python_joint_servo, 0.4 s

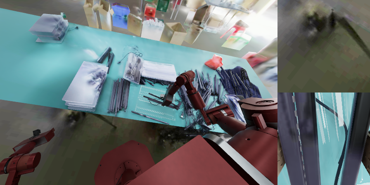R joints 132 -54 -96 -94 39 115 -34, 395 -462 69, -1 0 -100, 67 -74 0, 55. L joints 62 90 -74 -78 8 52 -20, 550 395 -26, 61 -1 -79, 0 -100 2, 74. Base. Head -28 60. Camera 218 -37 742, 42 -34 -84, -44 -89 13
right.servo_j([2.300, -0.950, -1.673, -1.648, 0.673, 2.006, -0.592])
right.gripper.move(0.055)
left.servo_j([1.089, 1.570, -1.300, -1.359, 0.138, 0.903, -0.345])
left.gripper.move(0.074)
base.move(0.000, 0.000, 0.000)
head.move(-0.489, 1.048)

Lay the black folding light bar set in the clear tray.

right.servo_j([2.334, -0.987, -1.773, -1.579, 0.656, 1.920, -0.713])
right.gripper.move(0.014)
base.move(0.000, 0.000, 0.001)
head.move(-0.487, 1.047)
